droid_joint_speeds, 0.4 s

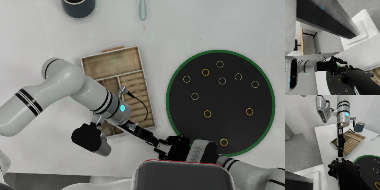R joints 3 97 21 101 16 -20 -183, 155 11 52, 24 68 -70, 94 -34 -1, 18. L joints -23 -104 -59 -82 -79 73 -6, 165 35 62, -24 -65 -72, 25 68 -69, 11. Camera 76 50 1067, 20 2 -98, 10 -99 0

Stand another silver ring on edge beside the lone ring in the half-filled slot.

[0.00, 0.00, 0.01, 0.00, 0.00, 0.00, 0.00, 0.78, -0.01, -0.03, 0.02, 0.03, 0.02, -0.03, 0.00, 0.83]
